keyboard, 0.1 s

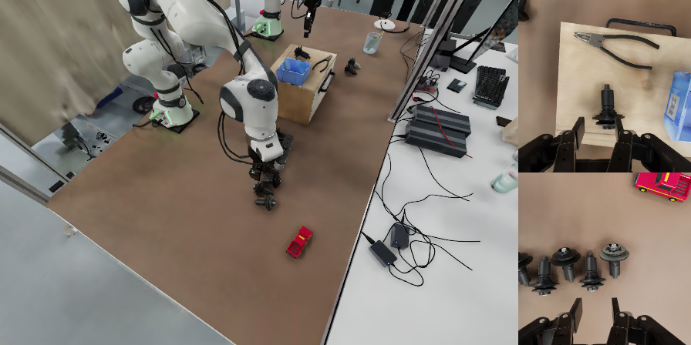R -13 694 480, -3 100 -2, -32 -3 -95, 41. L 216 531 1171, -3 100 1, -32 0 -95, 42. Camera 858, -2 82 57, 100 2 0

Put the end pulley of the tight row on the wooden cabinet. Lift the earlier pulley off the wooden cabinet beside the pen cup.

R> a1 f11 s3 L> a1 f5 x1
